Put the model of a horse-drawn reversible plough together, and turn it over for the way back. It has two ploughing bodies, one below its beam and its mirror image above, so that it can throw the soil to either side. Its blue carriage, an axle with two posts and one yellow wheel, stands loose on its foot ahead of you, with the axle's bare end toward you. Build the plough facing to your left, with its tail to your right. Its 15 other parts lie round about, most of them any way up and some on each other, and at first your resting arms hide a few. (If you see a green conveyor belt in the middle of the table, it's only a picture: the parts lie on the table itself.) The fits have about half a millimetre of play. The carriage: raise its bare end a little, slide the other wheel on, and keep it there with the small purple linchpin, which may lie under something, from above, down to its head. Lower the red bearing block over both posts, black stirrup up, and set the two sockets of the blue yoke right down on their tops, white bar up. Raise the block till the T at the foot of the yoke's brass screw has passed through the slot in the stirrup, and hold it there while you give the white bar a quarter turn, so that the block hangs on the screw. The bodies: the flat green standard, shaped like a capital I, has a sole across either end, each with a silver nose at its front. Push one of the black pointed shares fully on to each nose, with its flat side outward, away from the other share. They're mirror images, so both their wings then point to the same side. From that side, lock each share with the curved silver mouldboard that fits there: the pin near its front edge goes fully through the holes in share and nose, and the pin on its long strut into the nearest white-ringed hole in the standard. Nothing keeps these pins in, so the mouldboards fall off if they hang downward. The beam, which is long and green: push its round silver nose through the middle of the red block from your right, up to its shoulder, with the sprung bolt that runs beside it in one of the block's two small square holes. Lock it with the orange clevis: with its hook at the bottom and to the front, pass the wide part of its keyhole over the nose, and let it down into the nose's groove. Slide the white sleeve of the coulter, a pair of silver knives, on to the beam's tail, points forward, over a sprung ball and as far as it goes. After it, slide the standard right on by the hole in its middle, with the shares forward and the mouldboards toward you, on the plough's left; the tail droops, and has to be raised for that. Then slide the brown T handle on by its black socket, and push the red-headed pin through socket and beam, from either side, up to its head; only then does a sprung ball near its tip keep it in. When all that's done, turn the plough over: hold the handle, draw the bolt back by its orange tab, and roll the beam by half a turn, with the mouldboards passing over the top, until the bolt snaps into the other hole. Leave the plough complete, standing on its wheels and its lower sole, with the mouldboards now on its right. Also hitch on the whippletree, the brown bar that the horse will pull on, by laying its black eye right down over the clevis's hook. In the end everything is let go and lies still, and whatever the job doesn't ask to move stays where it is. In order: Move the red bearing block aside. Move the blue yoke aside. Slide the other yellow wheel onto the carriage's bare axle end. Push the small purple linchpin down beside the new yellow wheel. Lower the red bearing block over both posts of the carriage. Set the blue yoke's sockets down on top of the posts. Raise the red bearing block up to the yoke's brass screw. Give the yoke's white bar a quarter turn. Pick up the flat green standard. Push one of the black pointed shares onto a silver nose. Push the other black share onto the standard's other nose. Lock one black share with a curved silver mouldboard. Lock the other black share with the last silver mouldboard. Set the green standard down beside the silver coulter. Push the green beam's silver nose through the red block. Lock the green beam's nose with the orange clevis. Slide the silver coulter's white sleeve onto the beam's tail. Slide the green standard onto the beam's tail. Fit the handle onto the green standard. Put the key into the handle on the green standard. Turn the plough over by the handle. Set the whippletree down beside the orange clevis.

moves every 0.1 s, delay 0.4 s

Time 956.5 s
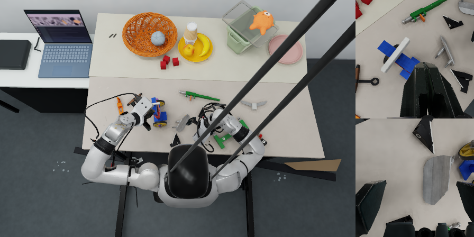C572 R517743314453588500420458542081e575714290 L478714327554567551568500427000e433684267

R480516491510466478500e452478523
R481516491510466478500
R488513494506478486500
R498507502504491492500
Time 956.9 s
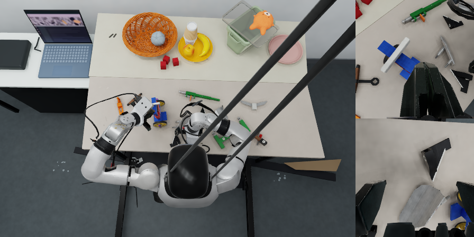C572 R508748309477597494403477498081e561711300 L478714327554567551568500427000e433684267

R503501505503499497500
R500499504
R499499503
R499499504
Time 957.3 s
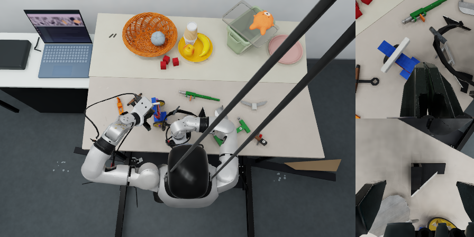C572 R501752304497600499407497463081e547706306 L478714327554567551568500427000e433684267

R499499503
R499499502
hold
hold
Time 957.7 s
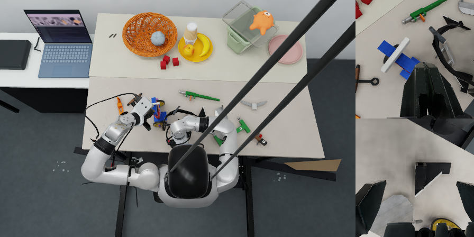C572 R502752305499600500407499462081e547706306 L478714327554567551568500427000e433684267

hold
R500503500500500500460
R500506501500500500460
R499508500500500500462
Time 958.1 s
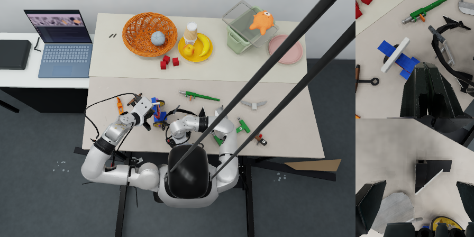C572 R502752306499600501407500462081e546705306 L478714327554567551568500427000e433684267

R499509499500500500481e498491502
R499510499500500500492e498488502
R501510499
R501511497
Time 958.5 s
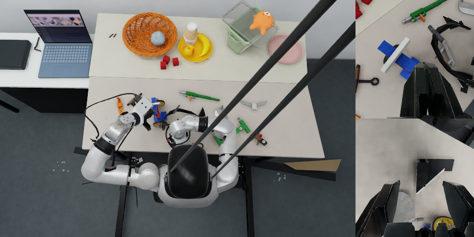C572 R502753306500600503407501462043e546705306 L478714327554567551568500427000e433684267

R500507498
R500508499e498491501
R500509499e498490501
R501510499
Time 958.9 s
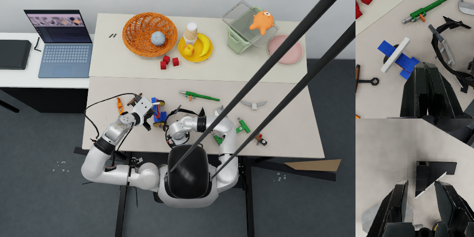C572 R501756306500600503408501461030e545703306 L478714327554567551568500427000e433684267

R502508498
R500504498499501501470
R500503499499501501470
R501502499499501501483
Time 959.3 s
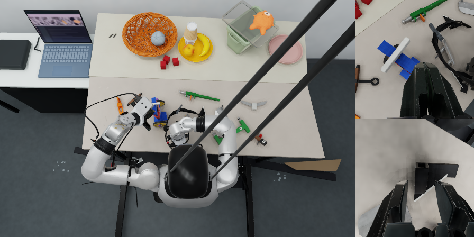C572 R501758306500600504408501460030e544701307 L478714327554567551568500427000e433684267

R501502499499501500487
R501502499499501500487
R501502500499501500487
hold
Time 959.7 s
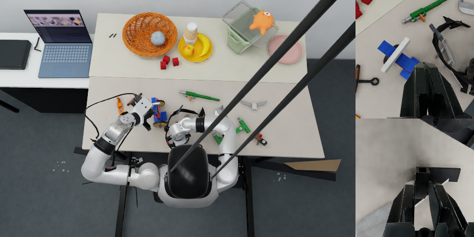C572 R501759306500600503408501461014e544701307 L478714327554567551568500427000e433684267

R500500500500500500490
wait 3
R491490500500502500490
R482479500500504500490
R482478498499518501490
R490485496499532502490
R498492495499541501490e504489501
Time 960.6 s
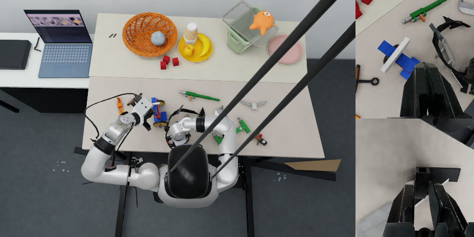C572 R501759306499600503408500461014e544701307 L478714327554567551568500427000e433684267

R501495494499542501490e503488501
R504498495499543500490
R505500494499543500490
R505499495500543500490
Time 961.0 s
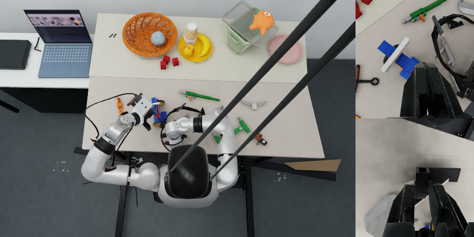C572 R497754306500600503401500485014e542699307 L478714327554567551568500427000e433684267

R504498496500543501490
R503499495500543501490
R503500496500543501490
R503506497501536501490
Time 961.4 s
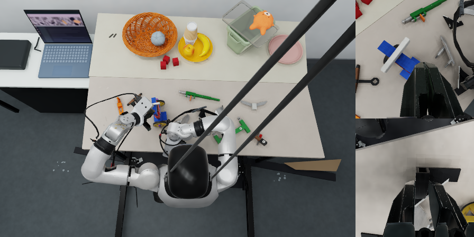C572 R498753304501600502406501535014e542697307 L478714327554567551568500427000e433684267

R503511498501530501490
R501508500501517501490
R500502501501507501490
R498498503
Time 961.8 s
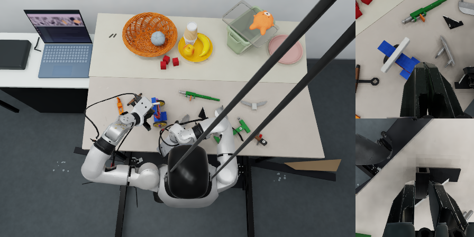C572 R500754302502600500435501576014e541701307 L478714327554567551568500427000e433684267

R498498502
R498498501
R498498501
R499499501
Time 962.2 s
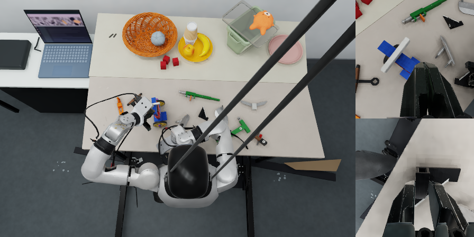C572 R502757301502600499451502587014e540706306 L478714327554567551568500427000e433684267

hold
hold
hold
hold
R499502500
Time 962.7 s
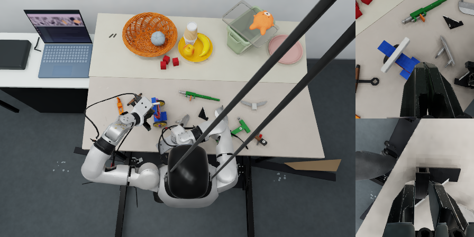C572 R501757301502600499452501587014e540706306 L478714327554567551568500427000e433684267

R499505500
R499508500499499501490
R499509499
R500507499
R501504500
R501502499
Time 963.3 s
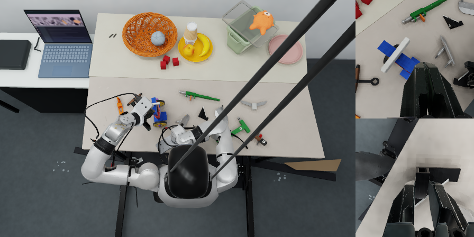C572 R501757302501600500451500587014e540706306 L478714327554567551568500427000e433684267

R501502499
R501502498
R501502498
R501502499
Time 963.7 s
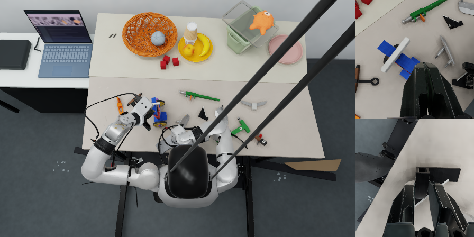C572 R500759302500600500451500587014e540707305 L478714327554567551568500427000e433684267

R501502499
R501502499
R500500500
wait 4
R500500500500500500517
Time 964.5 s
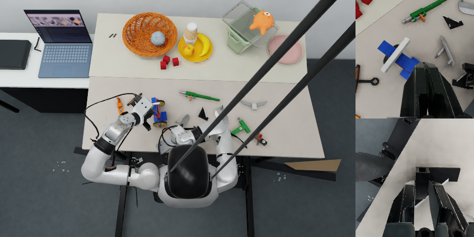C572 R500759302500600500450500587014e540707305 L478714327554567551568500427000e433684267

R500500500500500500517
R500500500500500500514
hold
hold
hold
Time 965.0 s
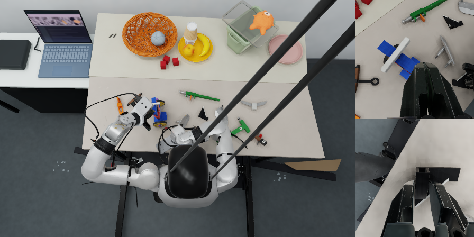C572 R500759302500600499450501587022e540707305 L478714327554567551568500427000e433684267

hold
R500498500
R500496500
R500487500
R500479500
R500475500
R500475499
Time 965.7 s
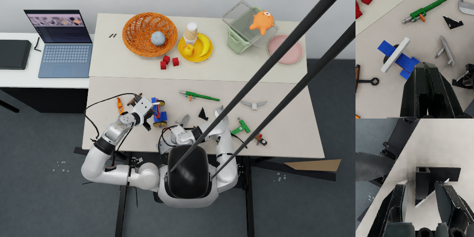C572 R501759302500600499451501587029e540707305 L478714327554567551568500427000e433684267

R499483499
R500491500
R500497500
R500498501
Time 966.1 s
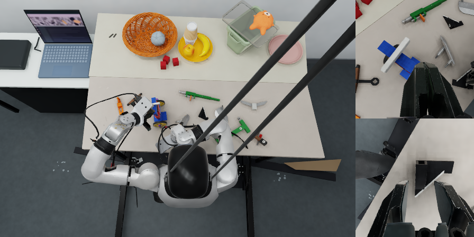C572 R501753302501600500450500587029e540703306 L478714327554567551568500427000e433684267

R499498501
R499498501
R499498501
hold
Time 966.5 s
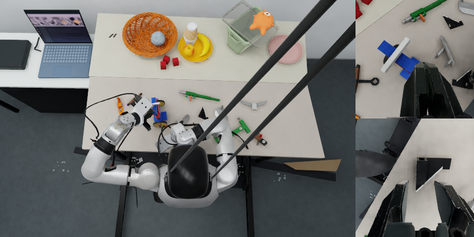C572 R501750301501600499450501587029e540701307 L478714327554567551568500427000e433684267

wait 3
R521501506501511502540
R541502513501522503540
R555503517501530504539
R553502516502529504520
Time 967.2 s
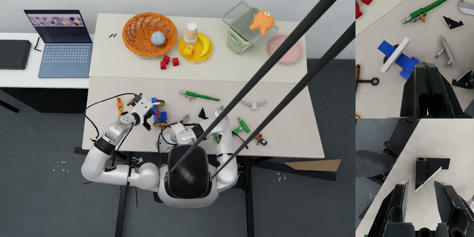C572 R500750302500600500450501587029e541701306 L478714327554567551568500427000e433684267

R553502514501529504508
R553502512501529504500
R552502514501529504500
R552501517502529504500
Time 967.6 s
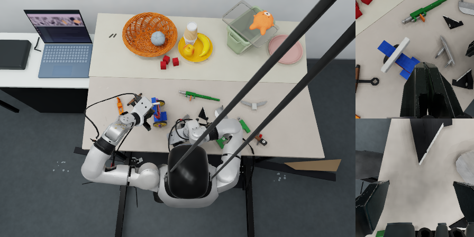C572 R513751306498600500471499596073e552703306 L478714327554567551568500427000e433684267

R552501518502529505500
R553501520502530505500e528489466
R553500521503530505500e522487470
R552501520502530506500
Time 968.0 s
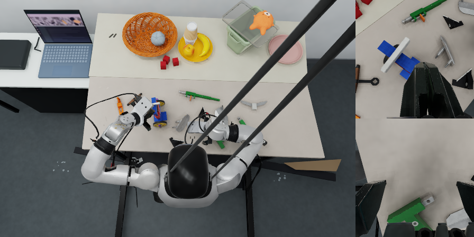C572 R534752312495600502510498599081e572703297 L478714327554567551568500427000e433684267

R554503519502530505500
R556502521502531505500
R557501520502532504500
R559502519502532504500
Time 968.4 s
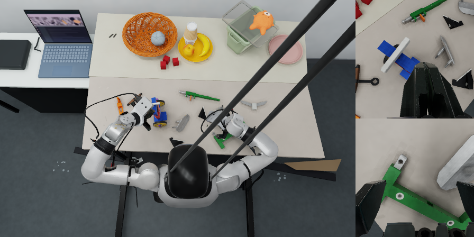C572 R555752319492599507549498587081e583700284 L478714327554567551568500427000e433684267

R540501512501521502500
R521502504500510501500
R506501500
R502501499
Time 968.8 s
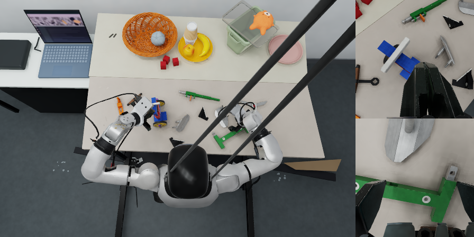C572 R571753325490599512574499567081e586699280 L478714327554567551568500427000e433684267

R503502499
R502501499
R502501499
hold
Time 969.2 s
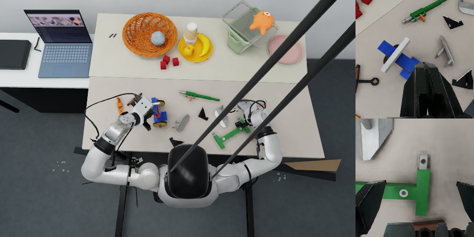C572 R581753329489598515585502552081e586699280 L478714327554567551568500427000e433684267

hold
hold
R501503500500501499460
R502506500500501499460
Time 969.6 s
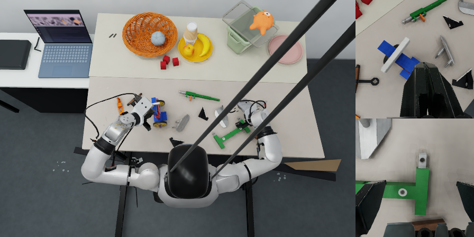C572 R581754328490598514585501552081e586700280 L478714327554567551568500427000e433684267

R502508500500502499464
R501508500499501500483
R499508501500501501494
R500509501
R499508501
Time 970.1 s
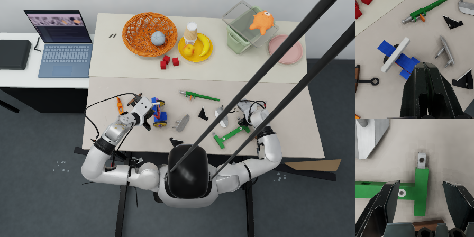C572 R581755328491599514585501552044e586700280 L478714327554567551568500427000e433684267

R499507502
R499507502
R499509501
R500507501
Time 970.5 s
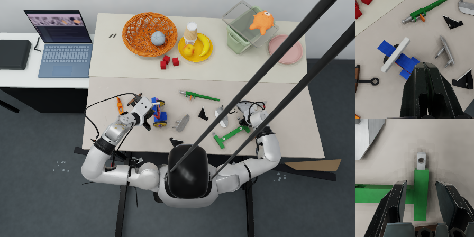C572 R582758328490599514586501551033e585702280 L478714327554567551568500427000e433684267

R500505500500500500467
R500502501500500499467
R500501500500500500481
R500501500500500500484
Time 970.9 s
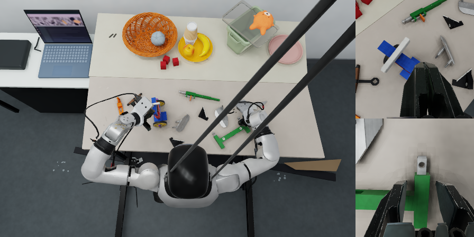C572 R581760329490599514586502551033e585703281 L478714327554567551568500427000e433684267

R500502499500500500484
R500501499500500500484
hold
hold
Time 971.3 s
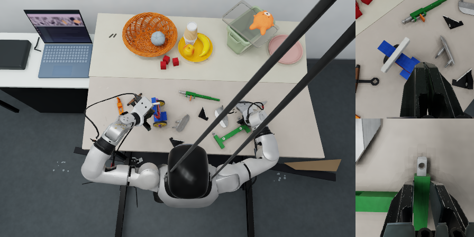C572 R581760329490598514586501551016e585703281 L478714327554567551568500427000e433684267

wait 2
R499488499
R498476499499500501490
R480467503499499510490
R461465507499498519490
R448470507498498526490
R443471508498497529490
R441472508498497530490
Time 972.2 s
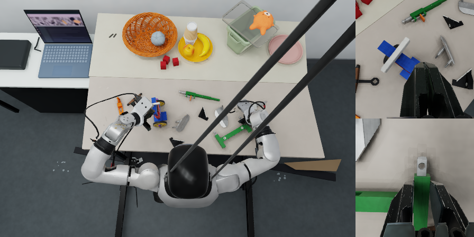C572 R582758329492599514587500550016e585702281 L478714327554567551568500427000e433684267

R441472508498496530490
R440472508498496532490
R440472508498495533490
R439472507498495534490
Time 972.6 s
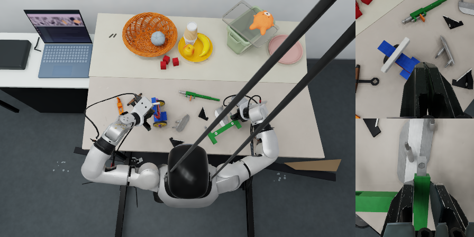C572 R564747332463592511581526553016e583700285 L478714327554567551568500427000e433684267

R439472507498494534490
R438474506498494536490
R439477506498493536490
R459482504499495525490 L505476499503502498540
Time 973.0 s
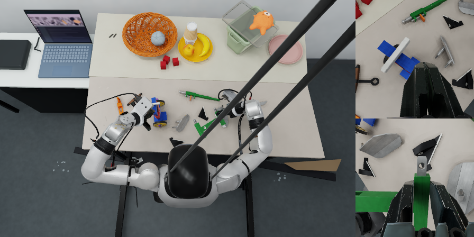C572 R544741334433574505565555553016e579703290 L478714327554567551568500427000e433684267

R482487502501497513490 L509453497506503495540
R496489501502499505490 L516439496511506491540
R495490499502498504490 L520440494514508488540
R496491499501498503490 L530468492521512484538
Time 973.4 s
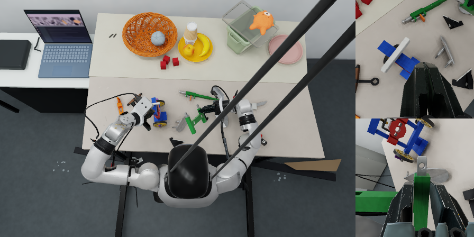C572 R524735335410543497536577552016e572710295 L478714328554566551568501427005e433684267

R496492499501498503490 L538492491527515480523
R496493499501498502490 L546520488531518477507
R497495500 L549532487533520477500
R498497500 L550537483535521476500
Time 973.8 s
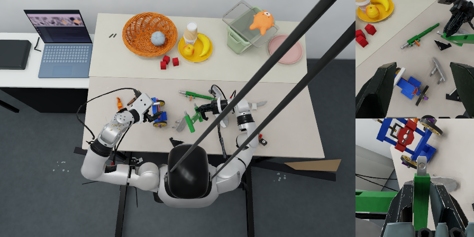C572 R522734336408538497531579552016e570711296 L484695327564553556563505422066e433682266

R499499499 L549535480536521474500
L544533479536520473500
L537532482536518473500
L521516489526511483500
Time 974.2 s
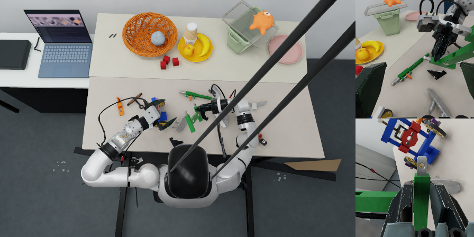C572 R521733336407537497529579553016e570710296 L496703326580523555553515417081e432687263

L505500497515504492500
L495492503506499498500
L499495500
L499496500
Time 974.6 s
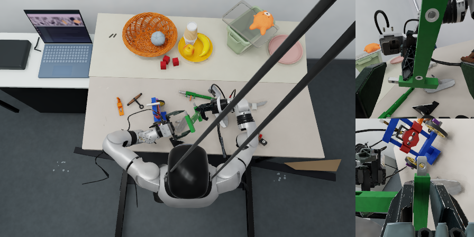C572 R521732336407536496529579554016e570710296 L516721319592476531538537415081e442705292

L500497499
L500497499
L500498499
hold
